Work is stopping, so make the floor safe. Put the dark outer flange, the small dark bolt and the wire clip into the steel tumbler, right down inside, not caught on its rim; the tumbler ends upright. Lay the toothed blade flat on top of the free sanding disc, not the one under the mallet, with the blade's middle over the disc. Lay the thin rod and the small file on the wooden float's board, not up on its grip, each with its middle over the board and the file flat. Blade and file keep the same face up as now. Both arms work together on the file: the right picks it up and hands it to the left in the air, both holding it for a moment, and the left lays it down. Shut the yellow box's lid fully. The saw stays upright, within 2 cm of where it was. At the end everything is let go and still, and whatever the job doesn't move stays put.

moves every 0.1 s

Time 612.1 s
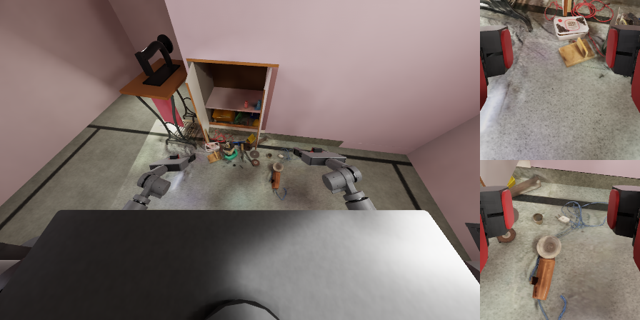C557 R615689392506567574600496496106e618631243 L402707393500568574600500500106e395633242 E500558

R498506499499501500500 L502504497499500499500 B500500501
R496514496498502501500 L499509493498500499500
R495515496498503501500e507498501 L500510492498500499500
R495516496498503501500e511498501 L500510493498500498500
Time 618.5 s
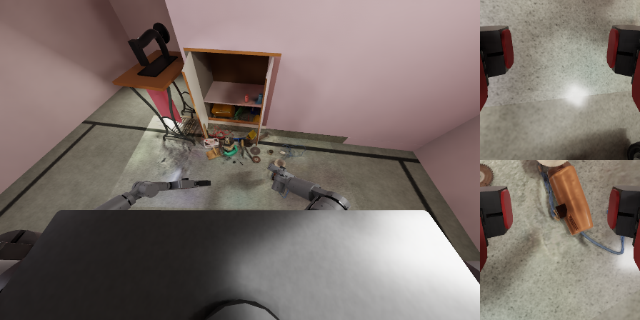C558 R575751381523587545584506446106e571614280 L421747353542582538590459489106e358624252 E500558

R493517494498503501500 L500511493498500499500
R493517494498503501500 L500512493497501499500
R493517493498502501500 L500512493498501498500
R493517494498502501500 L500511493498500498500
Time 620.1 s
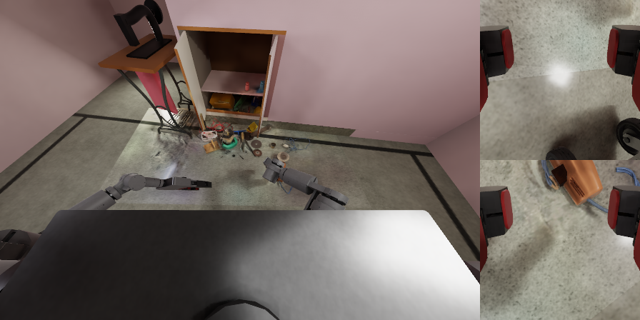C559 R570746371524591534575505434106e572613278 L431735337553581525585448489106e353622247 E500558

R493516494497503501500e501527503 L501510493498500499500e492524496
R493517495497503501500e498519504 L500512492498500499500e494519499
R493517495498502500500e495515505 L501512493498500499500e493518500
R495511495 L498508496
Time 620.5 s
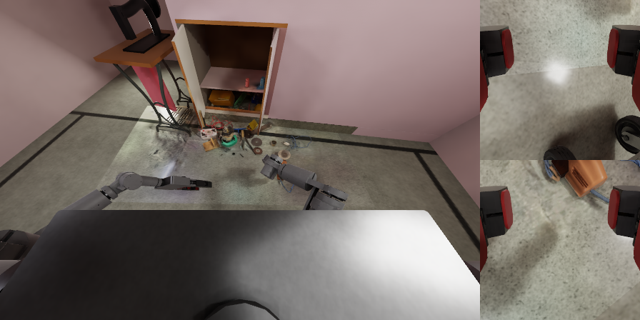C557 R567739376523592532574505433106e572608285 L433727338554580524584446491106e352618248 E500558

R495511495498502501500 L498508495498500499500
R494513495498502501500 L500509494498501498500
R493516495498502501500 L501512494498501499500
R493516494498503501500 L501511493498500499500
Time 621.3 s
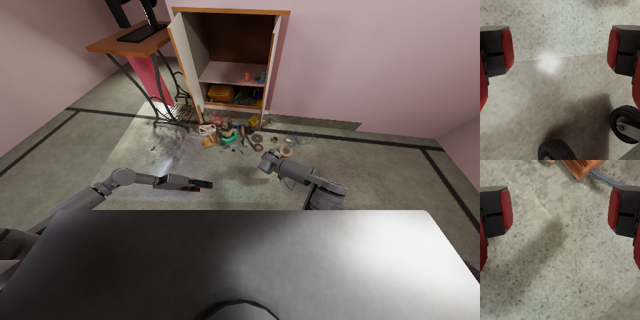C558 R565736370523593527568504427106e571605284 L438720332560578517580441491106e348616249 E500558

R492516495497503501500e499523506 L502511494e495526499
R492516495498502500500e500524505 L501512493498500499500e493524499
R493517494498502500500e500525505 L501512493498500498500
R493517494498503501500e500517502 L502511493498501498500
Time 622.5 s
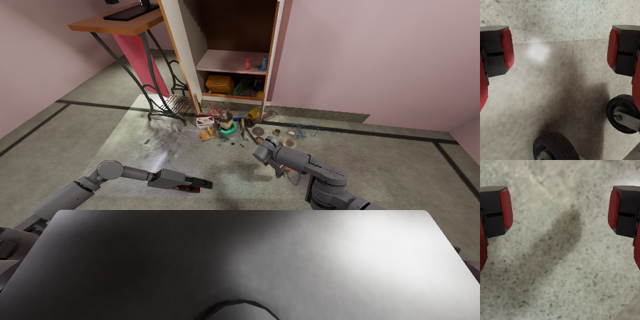C558 R558728370522595520562502421106e566599292 L440708326565575511576435493106e343615251 E500558

R495511495 L499509495499501499500
R494509495498501501500 L499507496
R495509495e498510505 L499505497498500500500e496514501
R495510496498501500500 L499507496
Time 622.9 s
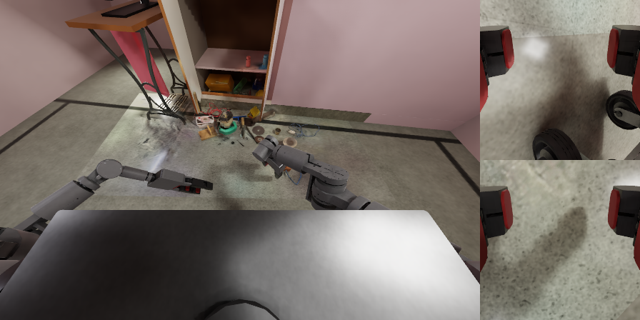C558 R557723366522596519560502420106e565594288 L441702322566574508575434492106e342611250 E500558

R495507496e500510506 L499505497499500499500e494512501
R495508496498501500500 L499506498
R496507496 L499505498
R496506496499501500500 L498504498499500500500
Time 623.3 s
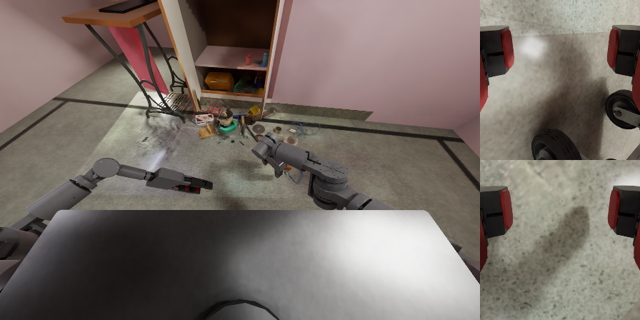C557 R559719371522596518560502420106e568590295 L445697324567574509574433494106e346608251 E500558

R496505497e503504506 L498504497
R496507495498501501500e504501505 L498506497e499505500
R498505496 L498504498499500500500
R496506496 L498504498
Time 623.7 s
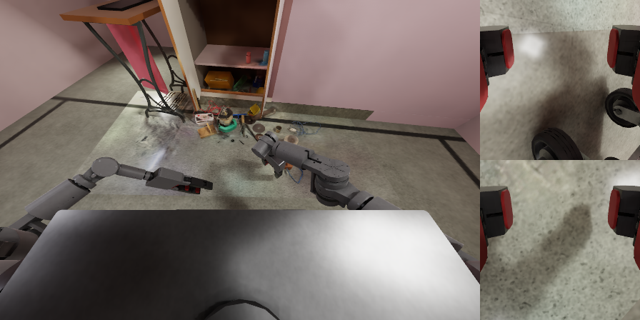C557 R558718370522596517558502418106e567589295 L444696324568573507574433493106e343608254 E500558

R496506496 L498504498
R495506496498501500500e501503505 L498504498499500500500e497507500
R495506497e502499505 L498506497
R496505496 L499503498
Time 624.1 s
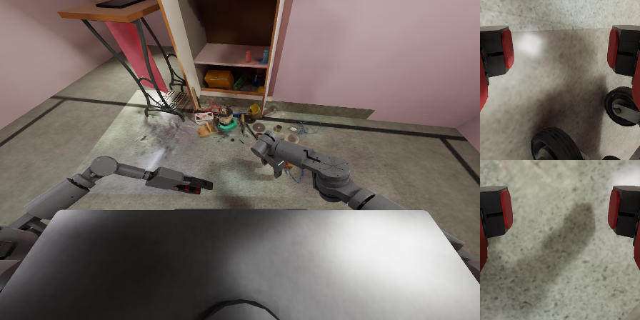C557 R555716368522596516556501417106e565586294 L443694323569573505573432493106e340606255 E500558

R496505497 L498503498499499500500
R497504497 L497504498
R497502497 L497502499
R498502497 L497501499
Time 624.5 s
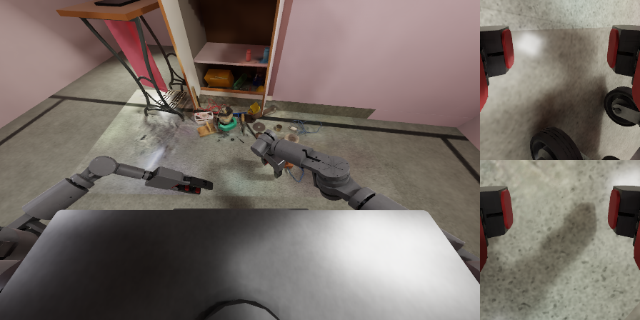C558 R559714368522596516557501418106e569584295 L448691322569572506573432494106e345605252 E500558

R498502497 L497501500
R497501497 L497502500
R498501498 L498501500
hold
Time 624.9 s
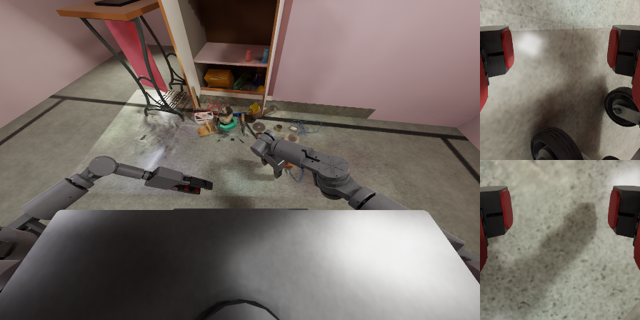C558 R558714367522596516557501418106e568584295 L447691322569573506573432494106e345604252 E500558

hold
hold
hold
R503502497e501501501
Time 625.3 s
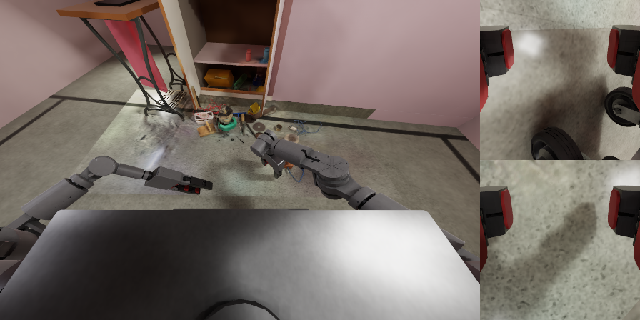C558 R558714367521596515557500418106e569584295 L447691322569573506573432494106e345604252 E500558

R513504489498501497500e505502502
R527507480496501494500e511504504
R540508472495502490500e516505506
R549507467495503488500e521508506
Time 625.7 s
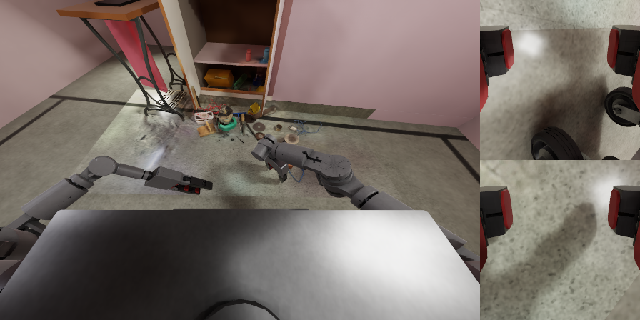C558 R570717358532594510555490417106e573585296 L447691322568573506573432494106e345604252 E500558

R556504465495503487500e531511508
R563497469497502485500e534510509
R562491473500502485500e536509508
R561485479502502486500e538509506
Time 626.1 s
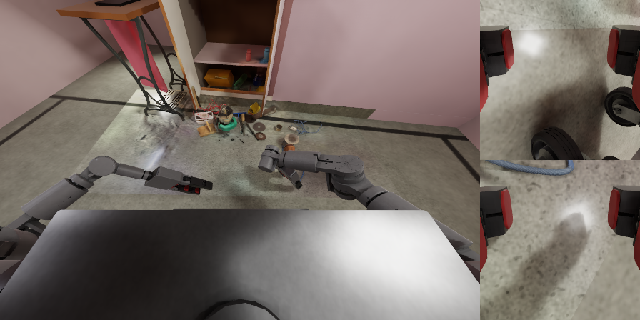C558 R595715345551586506549477416106e585589299 L447691322568573506573432494106e345604252 E500558

R558479487505501487500e538508504
R552475493508501488500e535508502
R545473499510501490500e534507500
R536471504512500492500e532506498
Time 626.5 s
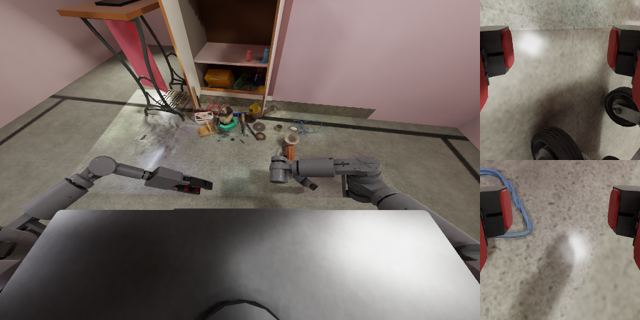C558 R615704343564576515544480413106e600592300 L447691322568573506573432494106e345604252 E500558

R532469507513501494500e532505497
R527470509513501496500e530504497
R519473508513501498500e526503496
R514477507511501500500e521502497
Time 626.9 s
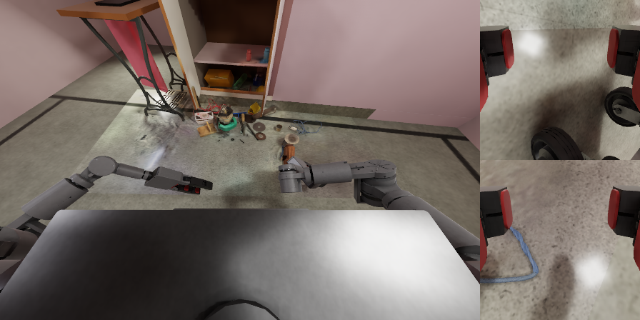C558 R624692346567569528543495410106e611593298 L447691322568573506573432494106e345604252 E500558

R510483505508501500500e516501497
R507490502505501500500e508501498
R503496500e503500499
hold
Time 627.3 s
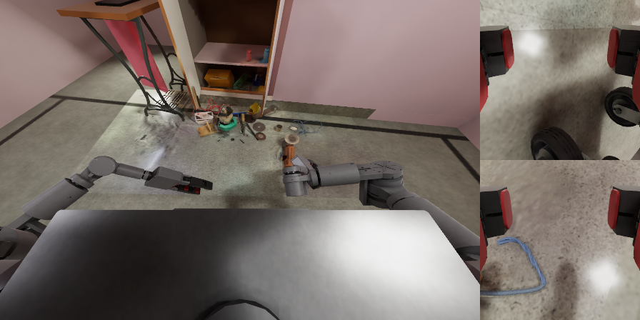C558 R626688347567567532542501409106e615593298 L447691322568573506573432494106e345604252 E500558

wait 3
B504503500
B507507500
B511510500
B514512500
B515513500
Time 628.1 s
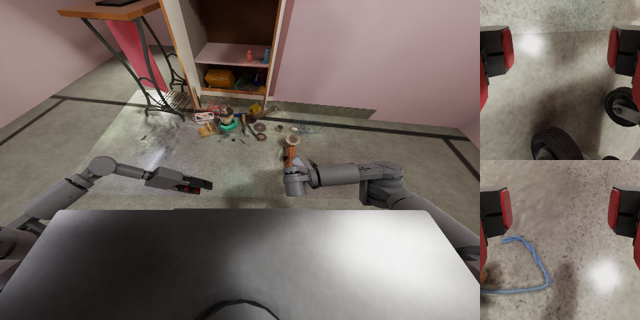C557 R625691348567567531541501409106e614597298 L445695323569573506573432494106e343608254 E500558

B515513500
B515513500
B515513500
B515513500
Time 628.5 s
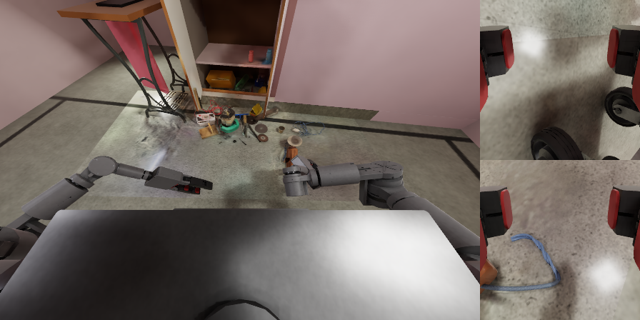C557 R624690349567567532542501409106e613595299 L445693323568573506573432494106e343606253 E500558

B516513500
B516513500
B516514500
B515514500
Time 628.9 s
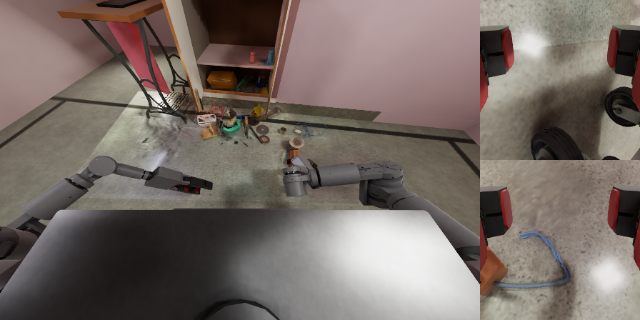C557 R624690349567567531542501409106e613595299 L444693323568573506573432494106e342606254 E500558

B515514500
B515513500
B515513500
B515513500
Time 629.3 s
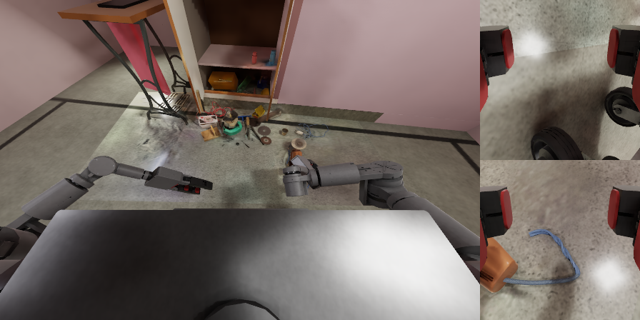C558 R624692345567567532542501409106e613597296 L445695320568573506573432494106e343608250 E500558

B515513500
B515513500
B515513500
B515513500
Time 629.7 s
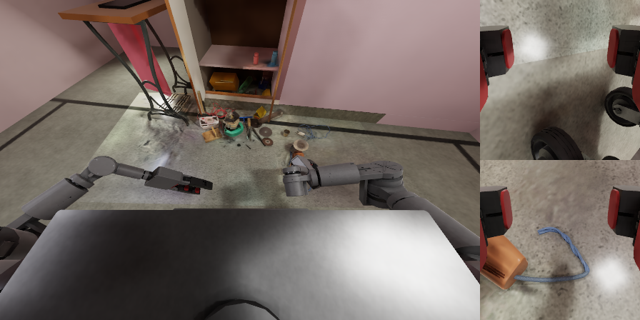C557 R627689349567567531541501409106e616594299 L447692324569573506573432494106e345605255 E500558

B515513500
B516514500
B516514500
B516514500
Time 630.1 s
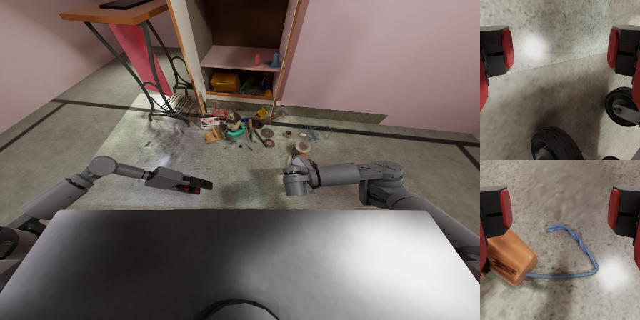C557 R621694350567567531541501409106e610599300 L442697326569573505573432494106e339610257 E500558

B515513500
B515513500
B515513500
B515513500
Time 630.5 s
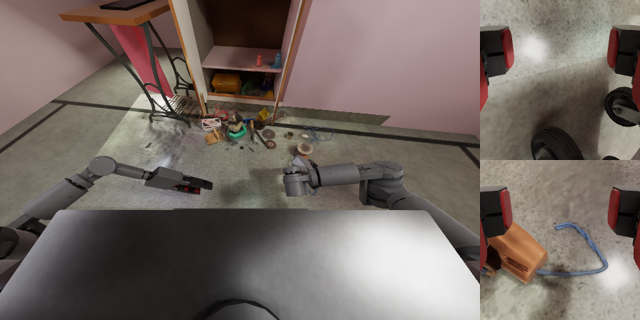C558 R623692349567567531541501409106e612597299 L444695324569573506573432494106e342608254 E500558

B515513500
B515513500
B515513500
B516514500
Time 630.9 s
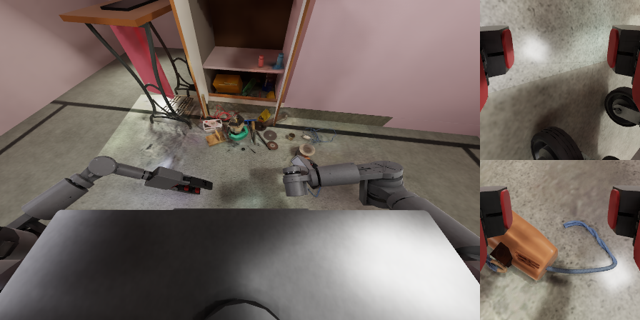C557 R625689348567567531541501409106e614594299 L446692323569573506573432494106e344605254 E500558

B516514500
B516514500
B515514500
B515513500
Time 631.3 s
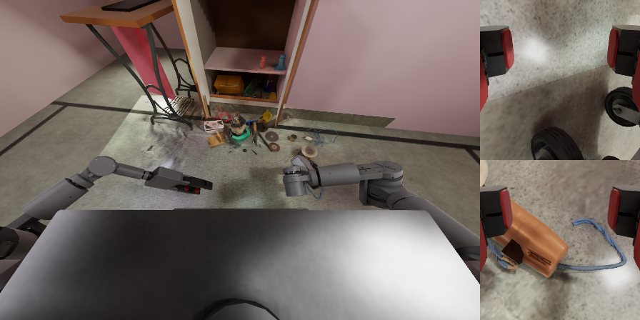C558 R623688348567567532542501409106e612593298 L444691322568573506573432495106e342604252 E500558

B515513500
B515513500
B515513500
B515513500
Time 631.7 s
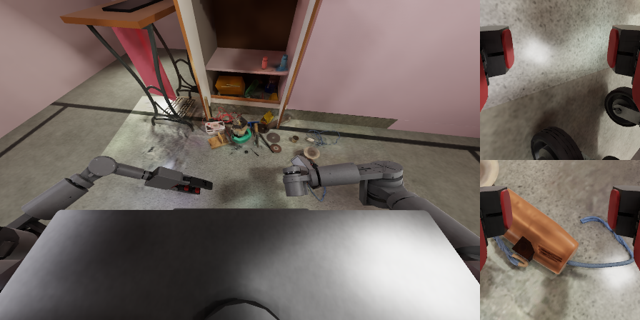C557 R620691351567567532542501409106e609596301 L440694324568573506573432495106e339607254 E500558

B515513500
B516513500
B516513500
B516514500
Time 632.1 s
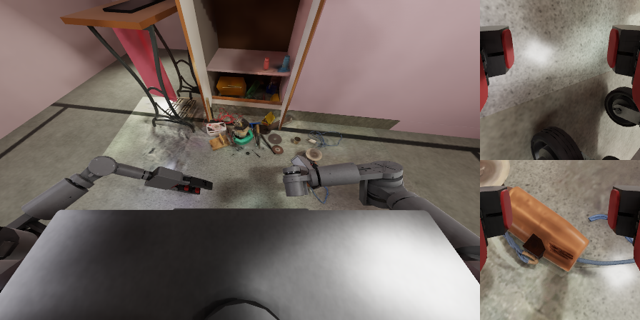C557 R624690347567567532542501409106e613595297 L445693321568573506573432495106e343606251 E500558

B515514500
B515514500
B515513500
B515513500
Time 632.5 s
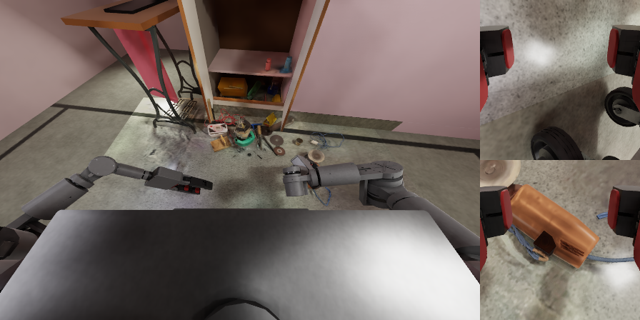C558 R623690346567567531541501409106e612595297 L444693321569573506573432494106e341606252 E500558

B515513500
B515513500
B515513500
B515513500
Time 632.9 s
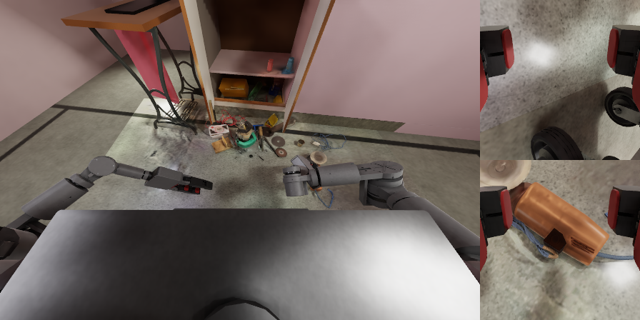C558 R622690346567567531541501409106e611595296 L443693322569573505573432494106e340607254 E500558

B516513500
B516514500
B516514500
B515514500
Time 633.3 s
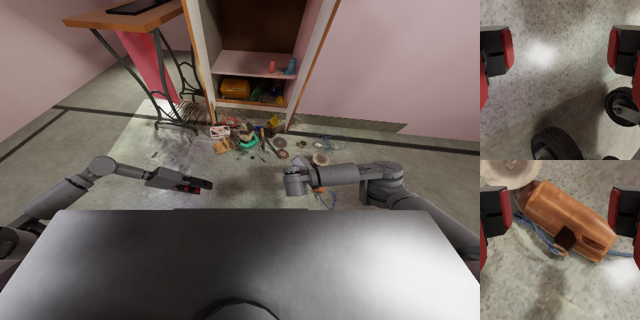C557 R625688349567567532542501409106e614593299 L446691323568573506573432494106e344604254 E500558

B515513500
B515513500
B515513500
B515513500
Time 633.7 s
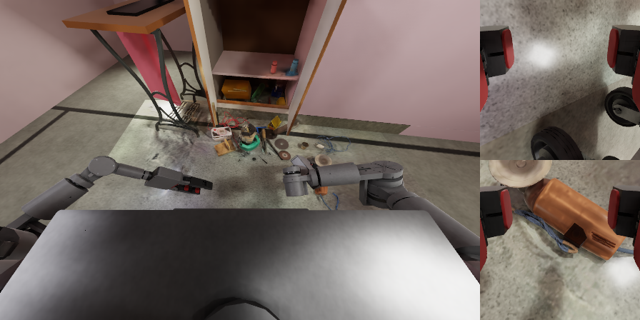C557 R623690352567567531542501409106e612595302 L443693326568573506573432494106e341606257 E500558

B515513500
B515513500
B515513500
B515514500
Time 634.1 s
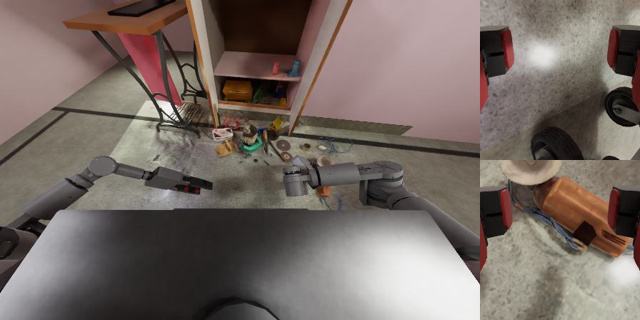C557 R627690346567567531541501409106e616595297 L448693322569573506573432494106e345606253 E500558

B516514500
B516514500
B516513500
B516513500
